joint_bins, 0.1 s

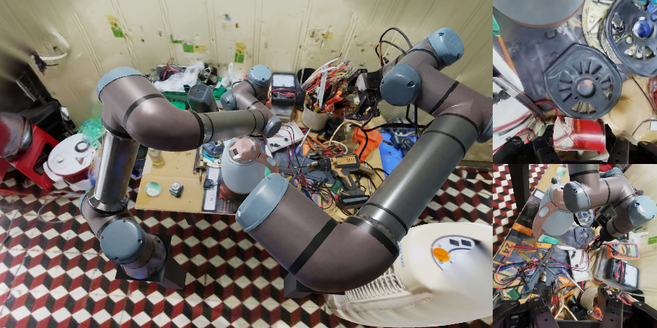R joints 50 -110 101 -77 -65 30, 407 -324 394, 23 36 -91, 90 27 33, 63. L joints 45 -57 92 -127 -84 -23, 583 -44 55, 11 6 -99, 36 93 9, 67. Camera -194 -46 1069, 49 2 -87, 6 -100 2

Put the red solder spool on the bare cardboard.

128 128 128 128 128 128 184 128 127 129 128 128 128 79
